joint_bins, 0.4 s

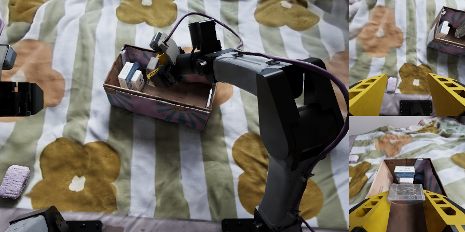R joints 19 117 76 -3 -45 -32, 433 25 141, 24 84 -49, 95 -30 -4, 53. L joints 16 67 73 -70 8 14, 255 302 261, 47 0 -88, 0 -100 1, 74. Camera -6 -9 704, 45 -4 -89, -1 -100 3

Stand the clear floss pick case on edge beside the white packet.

130 140 119 150 130 130 136 128 128 128 128 128 128 199
